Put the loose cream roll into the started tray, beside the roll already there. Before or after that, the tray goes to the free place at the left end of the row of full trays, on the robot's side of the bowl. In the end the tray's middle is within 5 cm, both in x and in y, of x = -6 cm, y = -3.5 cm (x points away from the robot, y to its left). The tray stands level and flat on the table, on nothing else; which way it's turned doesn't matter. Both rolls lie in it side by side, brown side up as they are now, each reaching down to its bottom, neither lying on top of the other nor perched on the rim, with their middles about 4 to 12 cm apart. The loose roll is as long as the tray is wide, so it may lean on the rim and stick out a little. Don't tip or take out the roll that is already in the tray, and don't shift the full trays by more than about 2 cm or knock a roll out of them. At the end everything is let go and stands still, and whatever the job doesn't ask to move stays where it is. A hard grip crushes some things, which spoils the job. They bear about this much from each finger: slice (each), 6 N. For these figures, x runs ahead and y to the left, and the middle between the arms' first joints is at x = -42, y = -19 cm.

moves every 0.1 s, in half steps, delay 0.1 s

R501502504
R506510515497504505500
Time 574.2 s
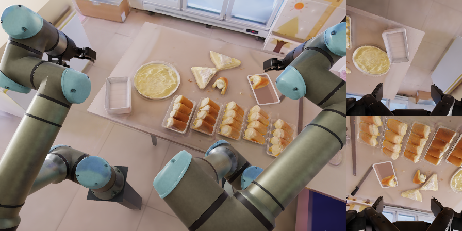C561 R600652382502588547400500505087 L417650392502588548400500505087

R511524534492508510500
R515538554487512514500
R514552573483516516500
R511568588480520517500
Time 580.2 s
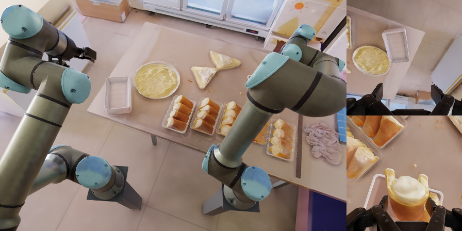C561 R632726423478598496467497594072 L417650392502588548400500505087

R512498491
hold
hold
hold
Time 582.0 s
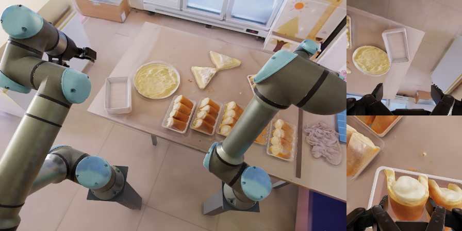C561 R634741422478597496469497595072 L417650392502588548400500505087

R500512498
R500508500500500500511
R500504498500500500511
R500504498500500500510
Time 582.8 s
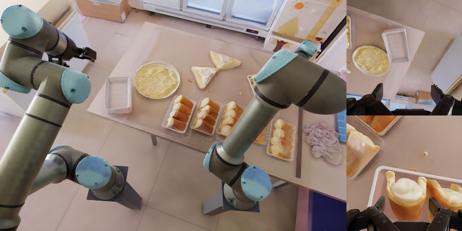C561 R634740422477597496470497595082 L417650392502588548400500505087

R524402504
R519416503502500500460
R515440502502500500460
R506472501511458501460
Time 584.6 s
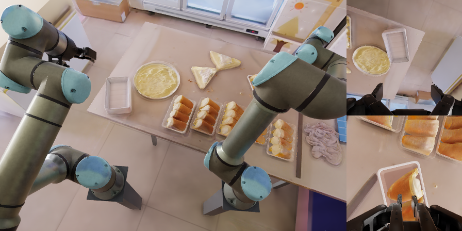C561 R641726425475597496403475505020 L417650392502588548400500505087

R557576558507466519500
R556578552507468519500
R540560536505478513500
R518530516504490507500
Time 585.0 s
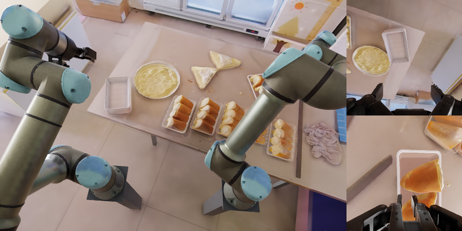C561 R649738433467594495407466488020 L417650392502588548400500505087

R503510505
hold
hold
hold
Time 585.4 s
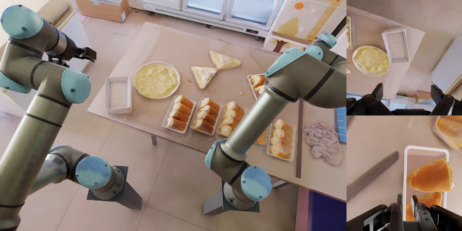C561 R650739434466594496407466486020 L417650392502588548400500505087

R496512501
R492524500498500499500
R491522498
R491524498
R491526498
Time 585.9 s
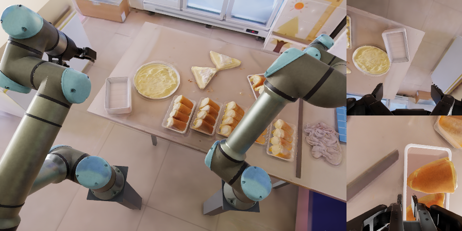C561 R649742434467594495407466486020 L417650392502588548400500505087

R487534499
R487532497
R489526499
R491522498
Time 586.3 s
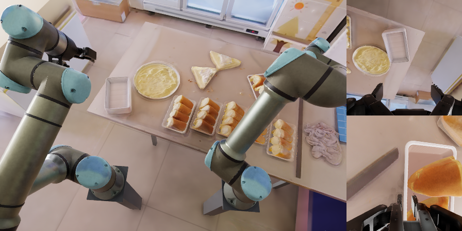C561 R647747433467594495407466486020 L417650392502588548400500505087

R494516499
R494514499
R496508499500500500479
R498504499500500500479
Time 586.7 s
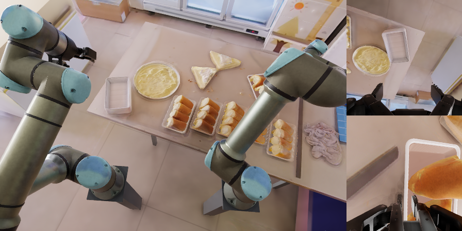C561 R646749433467594495407466486020 L417650392502588548400500505087

R498502499500500500480
R500500500500500500495
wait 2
R500488500
R500476500
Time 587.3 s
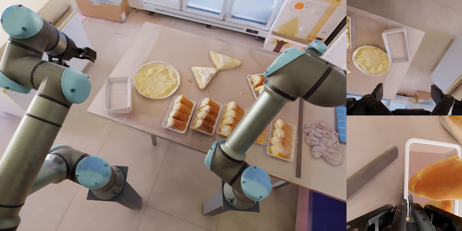C561 R646749433467594495407466486004 L417650392502588548400500505087

R500434502
R500400502
R500376502
R500378502
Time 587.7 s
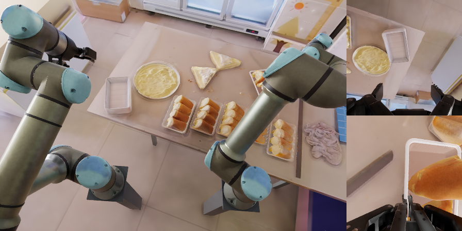C561 R646734433467594494407466486004 L417650392502588548400500505087

R500424502
R500468502
hold
hold
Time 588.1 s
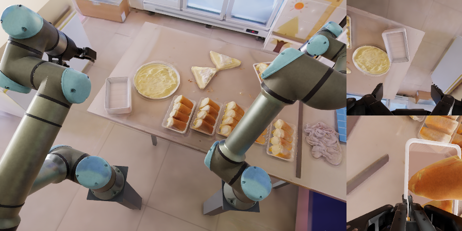C561 R646725433467594495407466486004 L417650392502588548400500505087

R493500504
R470500512
R439500521500504498496
R404500530499506494496
R372500533498508492496
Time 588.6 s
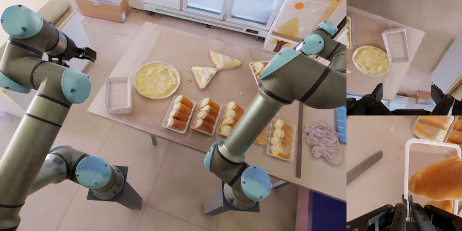C561 R637725437468595495406467488004 L417650392502588548400500505087

R344500534498508492496
R318500530498510492496
R297502521500512492496
R279502507501514494496
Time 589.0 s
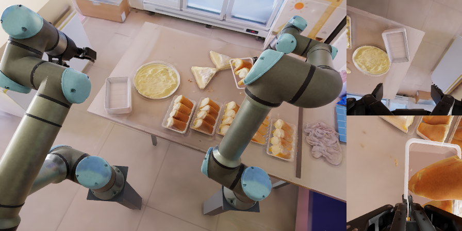C561 R605725442473596496404472495004 L417650392502588548400500505087

R267500489503514495496
R259500473503514495496
R258500452503516497496
R259502432504516499496
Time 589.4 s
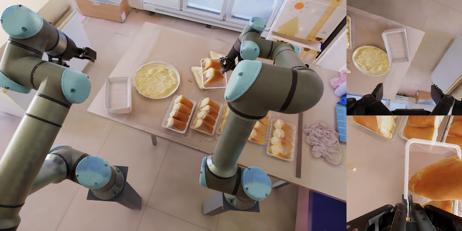C561 R561725438475597500403475503004 L417650392502588548400500505087

R268500411504516501496
R281500395504514501496
R298500383503514503496
R316502372501514506496
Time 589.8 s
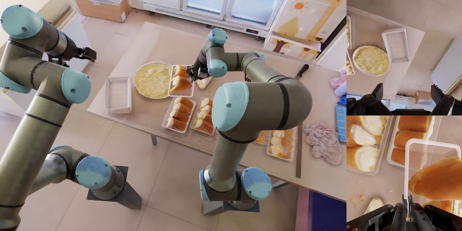C561 R519726420475597505404474512004 L417650392502588548400500505087

R340500368502514508496
R361500371500512508496
R384500380500510508496
R408500393500508508496
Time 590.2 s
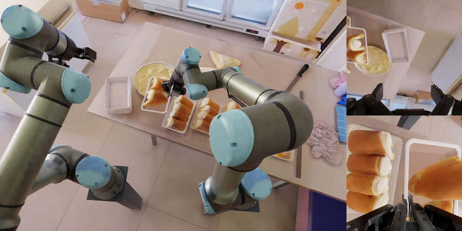C561 R492726396470595507407470520004 L417650392502588548400500505087

R430500408499506506496
R452500431499504504496
R472500460
R487500482
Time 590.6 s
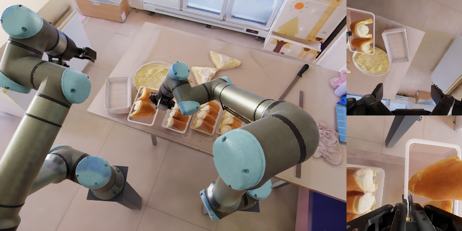C561 R482726383468594508408467523004 L417650392502588548400500505087

R497500497
hold
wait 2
R499528502
R499586504
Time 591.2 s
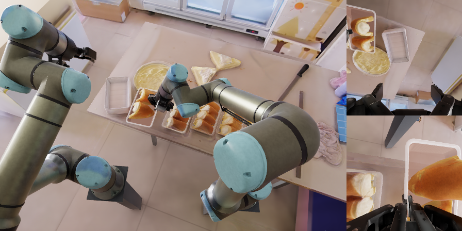C561 R481726382467594508409466522004 L417650392502588548400500505087

R500638500
R503628495
R503568495
R501520498
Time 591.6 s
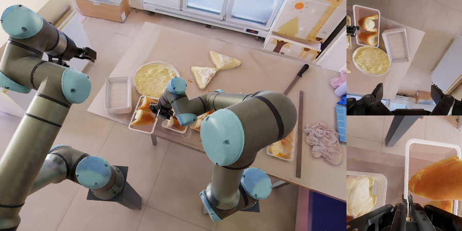C561 R481747382467594508409467523004 L417650392502588548400500505087

hold
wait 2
R500506500
R498512500
R498514500
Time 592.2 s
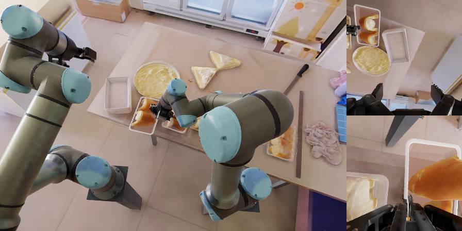C561 R481748382468594508408467523004 L417650392502588548400500505087

R500510500
R500504500500502500514
R500502500500502500514
R500502500500502500514
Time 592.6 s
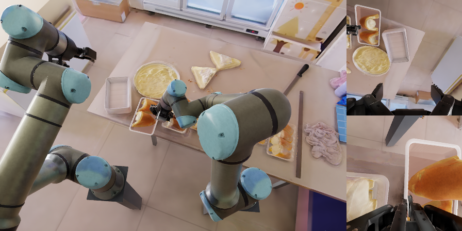C561 R481749382468594508409467523014 L417650392502588548400500505087

hold
R505486497
R509472496
R519442495
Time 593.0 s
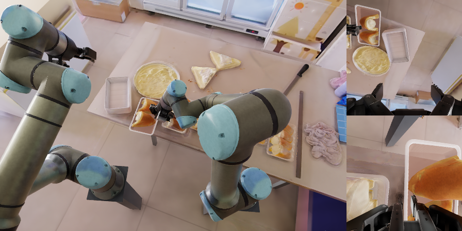C561 R482747382468594508409467523018 L417650392502588548400500505087

R526424496
R532408494
R532406496
R532406496
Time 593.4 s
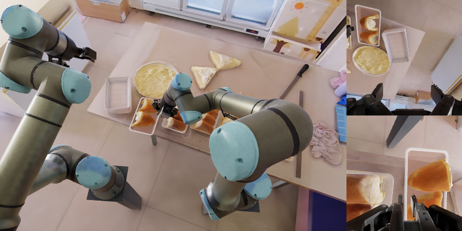C561 R487733380468594508409467524018 L417650392502588548400500505087

R530406497
R518440498
R506474501
hold
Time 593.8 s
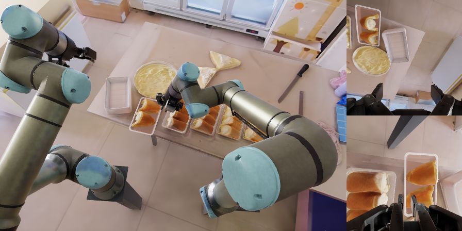C561 R491721380468594508409467523018 L417650392502588548400500505087

hold
hold
hold
hold
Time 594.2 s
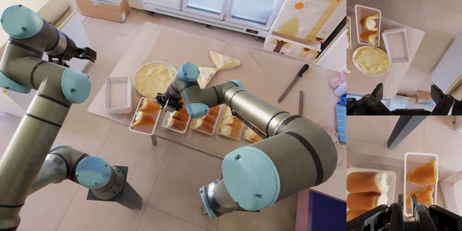C561 R491721380468594508409467523018 L417650392502588548400500505087

hold
hold
hold
hold
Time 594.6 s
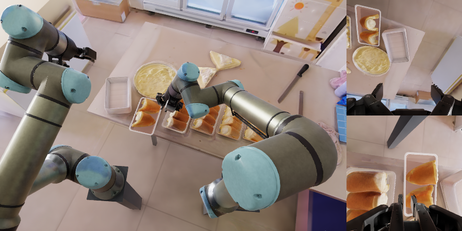C561 R491721380468594508409467523018 L417650392502588548400500505087

hold
hold
hold
hold
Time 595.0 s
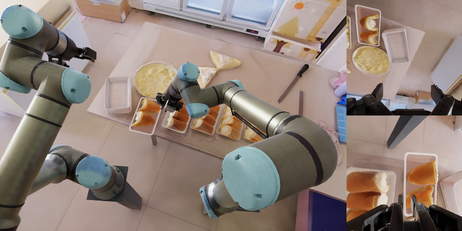C561 R491721380468594508409467523018 L417650392502588548400500505087

done
